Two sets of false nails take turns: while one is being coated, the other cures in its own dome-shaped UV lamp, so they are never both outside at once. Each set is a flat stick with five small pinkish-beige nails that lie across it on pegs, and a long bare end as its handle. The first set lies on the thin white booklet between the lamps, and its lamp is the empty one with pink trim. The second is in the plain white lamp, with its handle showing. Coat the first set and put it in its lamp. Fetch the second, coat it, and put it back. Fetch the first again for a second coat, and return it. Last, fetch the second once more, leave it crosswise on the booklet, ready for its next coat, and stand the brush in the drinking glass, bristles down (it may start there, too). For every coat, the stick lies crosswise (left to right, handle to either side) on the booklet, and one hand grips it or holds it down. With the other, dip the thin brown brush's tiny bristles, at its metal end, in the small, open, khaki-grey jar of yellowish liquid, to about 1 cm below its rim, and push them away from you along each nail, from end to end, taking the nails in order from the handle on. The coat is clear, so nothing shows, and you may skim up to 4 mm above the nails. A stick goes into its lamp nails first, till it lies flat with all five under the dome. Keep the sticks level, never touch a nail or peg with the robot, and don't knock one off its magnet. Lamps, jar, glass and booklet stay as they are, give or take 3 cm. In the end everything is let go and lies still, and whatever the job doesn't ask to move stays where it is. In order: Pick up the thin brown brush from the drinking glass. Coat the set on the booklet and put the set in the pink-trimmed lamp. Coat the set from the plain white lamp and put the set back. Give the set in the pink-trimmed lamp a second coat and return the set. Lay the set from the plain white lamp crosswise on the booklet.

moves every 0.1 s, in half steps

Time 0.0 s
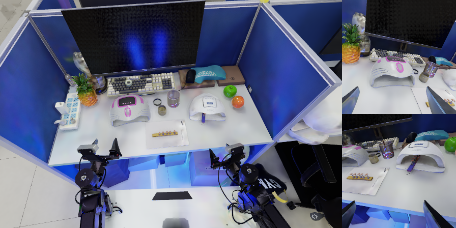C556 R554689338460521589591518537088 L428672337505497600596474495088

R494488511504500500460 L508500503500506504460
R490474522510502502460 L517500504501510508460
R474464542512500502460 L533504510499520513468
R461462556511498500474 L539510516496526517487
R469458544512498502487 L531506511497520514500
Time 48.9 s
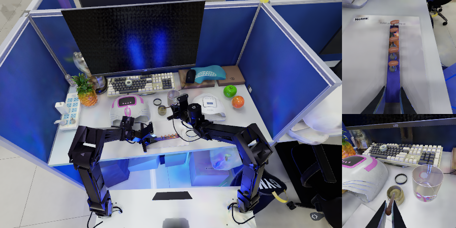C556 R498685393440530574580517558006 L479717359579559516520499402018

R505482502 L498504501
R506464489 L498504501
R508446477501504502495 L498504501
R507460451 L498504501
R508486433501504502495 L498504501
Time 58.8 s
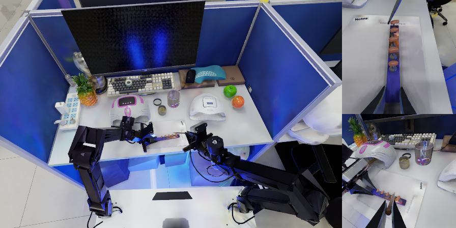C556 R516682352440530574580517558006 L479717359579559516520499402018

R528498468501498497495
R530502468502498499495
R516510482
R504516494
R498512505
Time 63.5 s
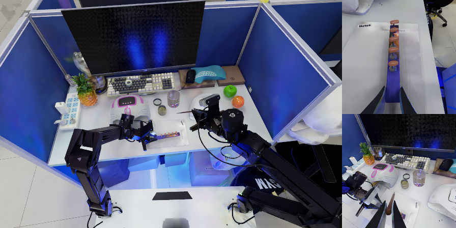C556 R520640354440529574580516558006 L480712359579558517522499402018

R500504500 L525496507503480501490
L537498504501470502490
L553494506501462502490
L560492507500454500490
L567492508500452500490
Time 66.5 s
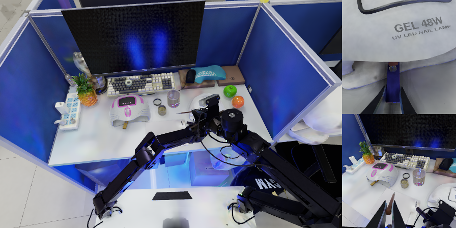C556 R520640354440530574580516558006 L545714388523561576596498473018

L490502517506490504490
L492502521505490502490
L494502522507490501490
L492502517505490502490
L490506513505492502490
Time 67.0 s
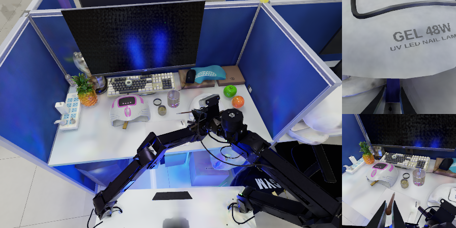C556 R520640354440530574580516558006 L546715390522560577597497475018

L491510508505494502490
L491508508503494503490
L490508507504494505490
L489508505502494506490
L487506506502494506490
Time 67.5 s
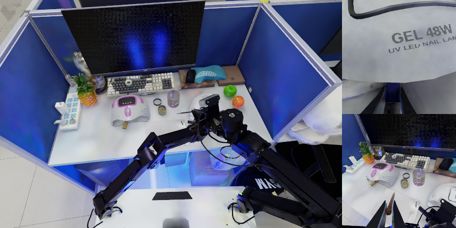C556 R520640354440530574580516558006 L546716391522560577597496475018

L486506504502494506519
L488506503502494506519
L488504503502494506515
L493502503
L499496503
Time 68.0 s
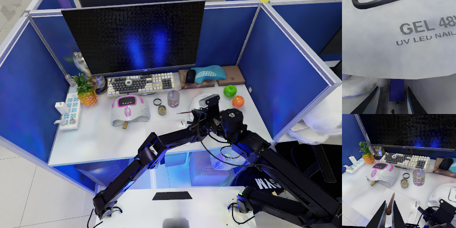C556 R520640354440530574580516558006 L545717391519560578597499477035

hold
hold
hold
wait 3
L498496490501500497500
L495490483
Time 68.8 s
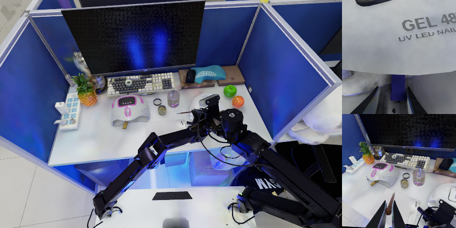C556 R520640354440530574580516558006 L544718390518560578597500478035

L486478462503500497506
L480464450504500494506
L461468460504500494500
L443478479502500495500
L440484491
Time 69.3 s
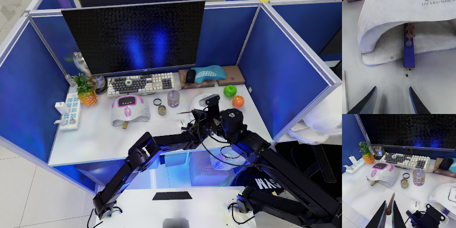C556 R520640354440530574580516558006 L535715380518559578597499478041

L436486497
L432486494
L431486492
L462486497
L462488497503500497500
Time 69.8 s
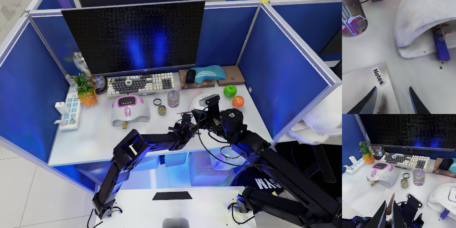C556 R520640354440530574580516558006 L519713379518559579598499479041

L446492491
L431490491
L456488499
L460490498
L448494490501502497500
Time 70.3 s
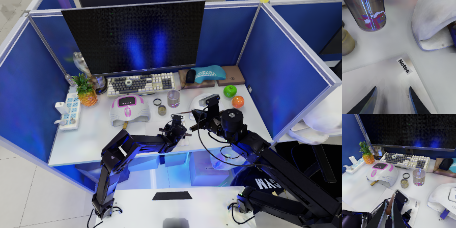C556 R520640354440530574580516558006 L506713377517559579598499480041

L431492492
L427490497
L430492493502502499500
L430494493
L430496493
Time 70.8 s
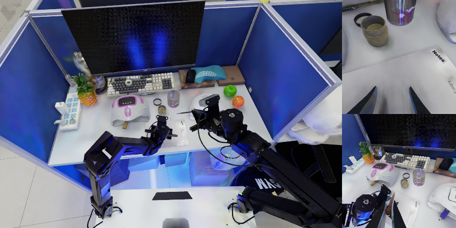C556 R520640354440530574580516558006 L489712375515559579598499481041

L430496493501502497500
L431496492
L432496494502502499500
L432498494
L432498494
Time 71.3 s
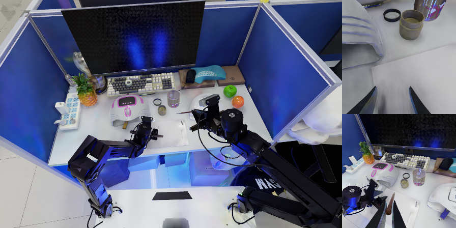C556 R520640354440530574580516558006 L468712374513559580599500484041

L432498494502502499500
L432498494
L431500492
L431500492
L434500494502504499500
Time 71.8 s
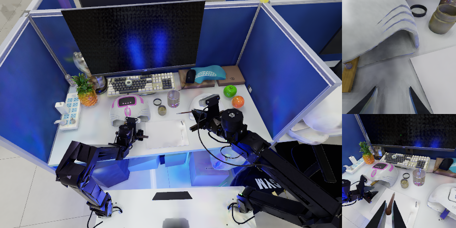C556 R520640354440530574580516558006 L449713372512559580599500486041

L439500496
L463500496
L472498495502504499500
L472498497
L470500496
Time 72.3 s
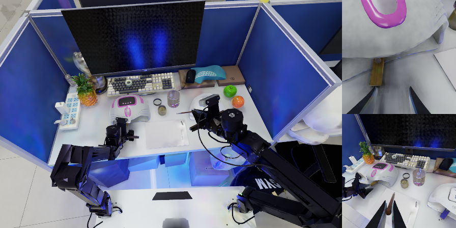C556 R520640354440530574580516558006 L438713372510559580599500487041

L478500494502502499500
L485498496
L491496499
L493498499
L492500497
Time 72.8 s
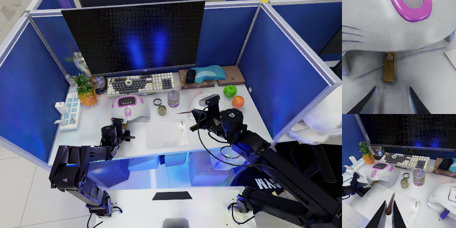C556 R520640354440530574580516558006 L433714372510559580599500488041

L490500498501502497500
L492500497
L494500496501502497500
hold
L506500498
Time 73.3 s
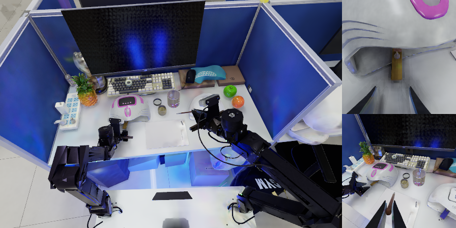C556 R520640354440530574580516558006 L430714371509559580599500489041

L507500497
L506500498
L504498498
hold
hold
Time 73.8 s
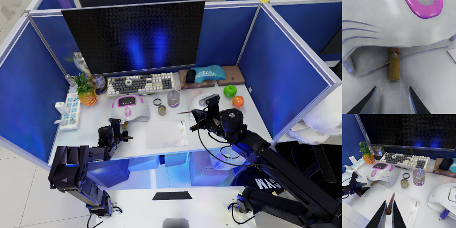C556 R520640354440530574580516558006 L431714371510559580599499488041

hold
L502502510
L506504519502502499500
L504506529
L503508532501500502500
L502506525
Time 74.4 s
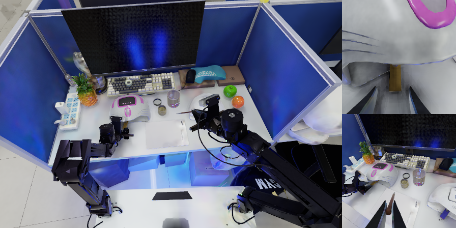C556 R520640354440530574580516558006 L431715376511558581599499487041

L502508519
L500508515498500501500
L501506513
L501504506
L503506501
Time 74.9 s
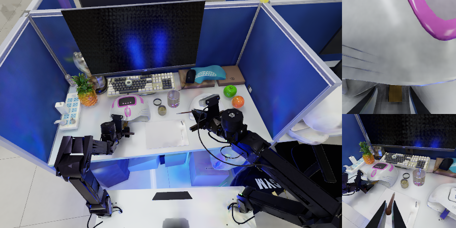C556 R520640354440530574580516558006 L431716379511558581599500487041

L502504499
hold
L500504500498500501460
L500504500498500501460
L500502500498500501474
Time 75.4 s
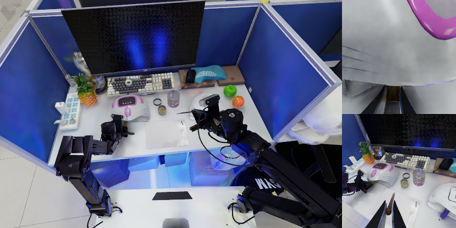C556 R520640354440530574580516558006 L432716379511558581599500487017

L500502500498500501483
L499502498500498500483
L499502498500498500483
L499498498
L498496496497500499490
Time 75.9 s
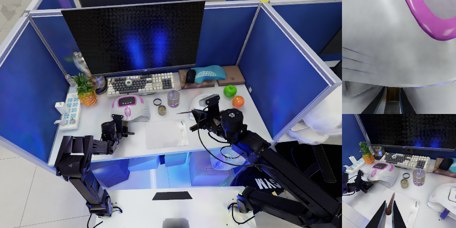C556 R520640354440530574580516558006 L432716379511559580599500487017

L499490498
L500484500
L501486502
L502488504
L502490504
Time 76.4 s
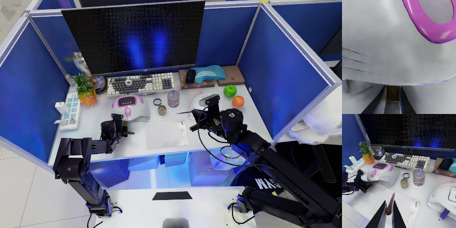C556 R520640354440530574580516558006 L432715378511561579599499487017

L500490504
L500490504
L500490504
L502492504
L502494504
L502496504
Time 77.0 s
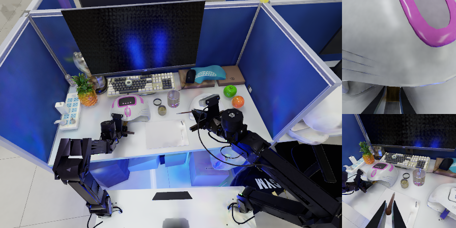C556 R520640354440530574580516558006 L432714378511560579599500487017

L501496502
hold
hold
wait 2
R493498509 L499502492500504500490
R487498516501498502495 L499502483500510500490
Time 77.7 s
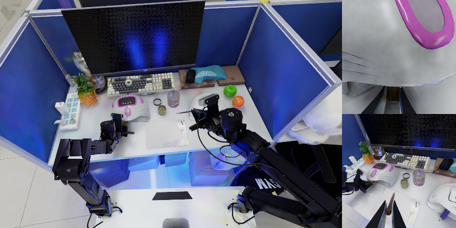C556 R519640354440530574580516558006 L432714378512559580599499486017

R477502538 L490502463500518500490
R467504555 L482500449501524502490
R464508563505498502495 L483502446499524503490
R464508563 L489504448498524501490
R465506561 L492504451496524502490
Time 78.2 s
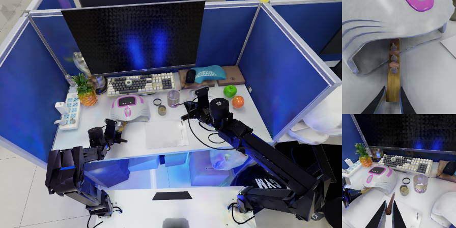C556 R511644368439530574579517558006 L427713367525558578596499471017

R466514558 L497504451496524502490
R468524557 L502504449497524499490
R471528554 L505506450497524499490
R473534549 L513504453497526499490
R474540546 L520502455497528499490
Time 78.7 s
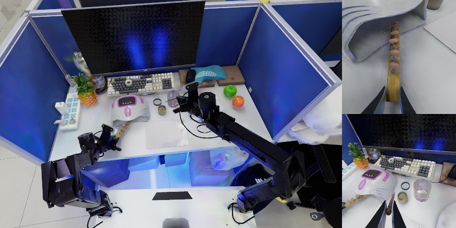C556 R504653381439530574579517559006 L427712358537558573589500455017

R477542543 L522502456497526499490
R481548537 L534502457497526499490
R482552534 L544500459497528497490
R484556529 L547500462497528497490
R487558525 L561498465497532497490
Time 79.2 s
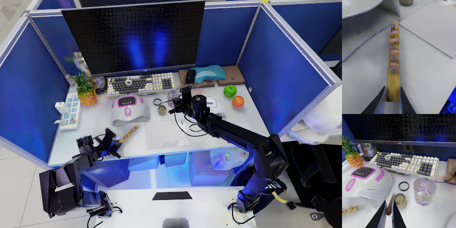C556 R500667390439530574579517559006 L434710350549559564579500439017

R488558523 L575496466497536497490
R492540517 L561498474498528496490
R496526511500502500495 L560498483498528496490
R499518509 L572498486499532498490
R501516506 L560498487497526497490
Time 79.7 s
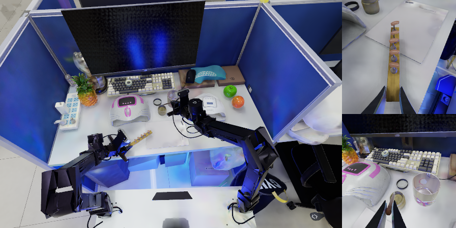C556 R498676393440530574580517558006 L447709347562558553564501424017

R502508504 L559502494497526497490
L569504503497532497490
L558504503497528499490
L557504510497526497490
L565508515497530497490
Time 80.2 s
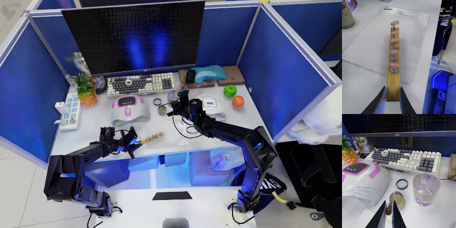C556 R498677393440529574580517558006 L462710351572559537546501411017

L559508511497528497490
L558506514497528497490
L557508517495528498490
L554508514497526497490
L541510509497520497490
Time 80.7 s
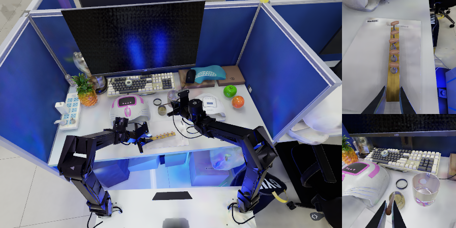C556 R498677393440529574580517558006 L474711357577559524529501404017

L533512505497516499490
L526512504497512499490
L517508499496510500490
L509512496496506500490
L506518493
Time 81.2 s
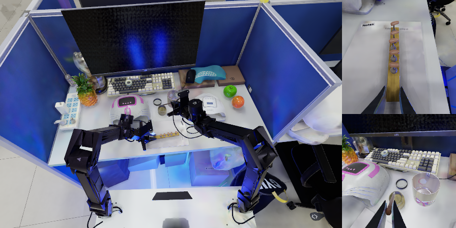C556 R498677393440529574580517558006 L479713360578559519522502402017

L506520493
L504516494498502501490
L504516489496502502490
L502520488494502501490
L501520487492502501490
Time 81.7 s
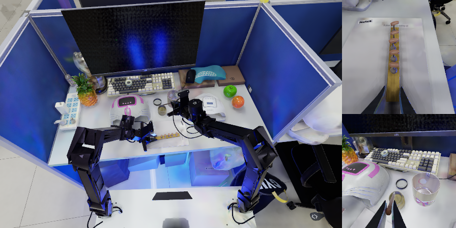C556 R498677393440529574580517558006 L479715360578560518521502402017

L502514488494502501490
L500512489
L499512487494502501490
L499512487494502501490
L499512487
L498510490
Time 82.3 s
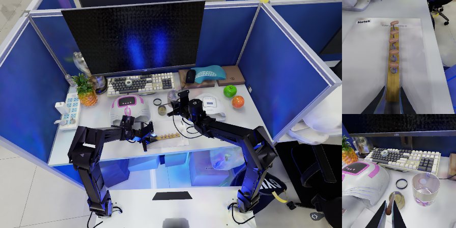C556 R498677393440529574580517558006 L480716360579559517520501402017

L497508493
L498508494
L497506497
L497506499
L497506499
L497506499
L497506499
L497504499
R500506500 L497504499
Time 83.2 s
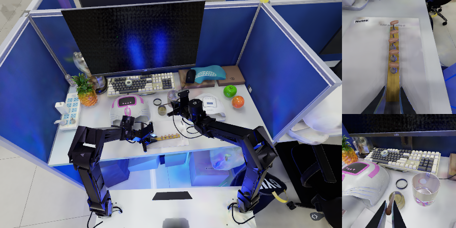C556 R498677393440529574580517558006 L480716359579559516520500402017

R498510501 L497506499
R498522501 L497504499
R500530500 L497504499
R499532498 L497504499
R500526500
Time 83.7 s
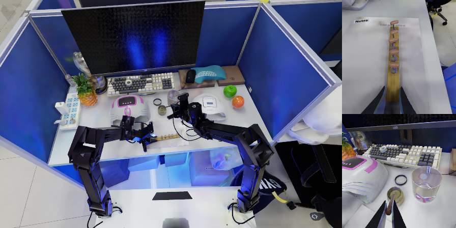C556 R498683393440530574580517558006 L480716359579559516520500402017

R500510500
hold
R502490499499500498495
R504484500497502497495
R505464487
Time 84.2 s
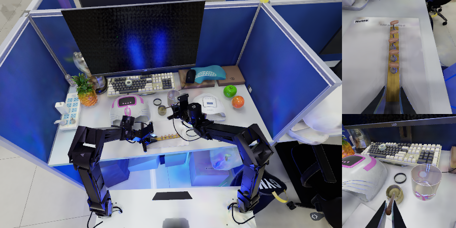C556 R499684393441532574580517557006 L480716359579559516520500402017

R504448474501502502495
R501460447
R501486428501500502495
R502498429
R504494433
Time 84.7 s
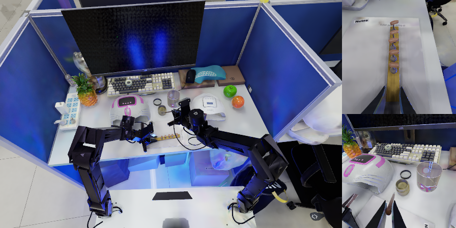C556 R500678381441531574580516557006 L480716359579559516520500402017

R505492430
R503494427
R503498427501502502495
R505500426498504501495
R507502425
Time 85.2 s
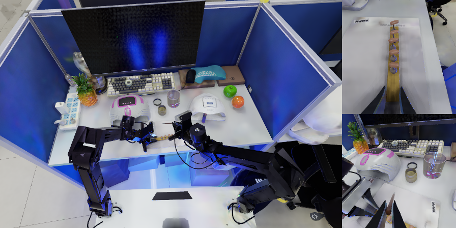C556 R501678361441530575580516557006 L480716359579559516520500402017

R507502425
R507506430
R505504441
R504506453
R503508462500500500495
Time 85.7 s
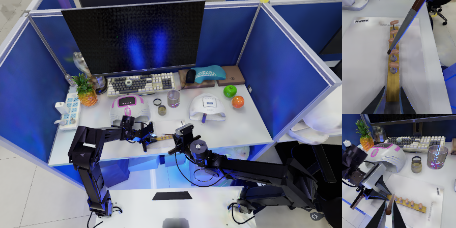C556 R501679346441530575581516557006 L480716359579559516520500402017

R504508468
R502504475
R500498485500500504495
R498502490499498503495
R494506492501496502495
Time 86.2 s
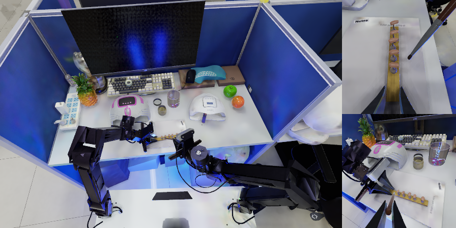C556 R502680342440529575580517558006 L480716359579559516520500402017

R494508492
R495508498
R496506506499498498495
R499506509
R498504505
